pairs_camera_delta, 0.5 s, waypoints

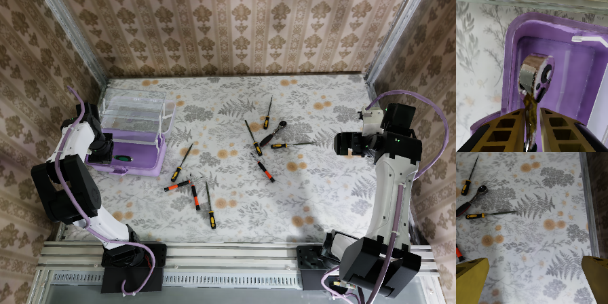R 375 -25 827, 6 -9 99, 100 -1 -6, 93. L -420 16 1002, -14 36 92, -3 -93 36, 12. Camera 954, -5 -49 -87

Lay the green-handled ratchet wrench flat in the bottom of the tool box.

R: position x=+0 y=+0 z=+0 rotation rx=+0.0 ry=-0.2 rz=+0.0 grip=+1 | L: position x=-1 y=-16 z=+2 rotation rx=+3.5 ry=+1.2 rz=+1.1 grip=-12
